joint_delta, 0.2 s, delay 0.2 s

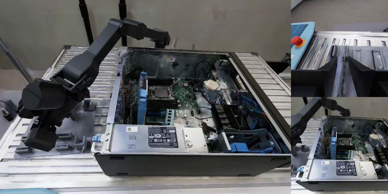R joints 3 155 132 -23 25 38, 667 -42 48, 65 -40 -64, -64 -74 -19, 22. Camera 668 330 471, -57 -34 -75, -56 82 6

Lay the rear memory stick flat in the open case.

R499506498502500507501
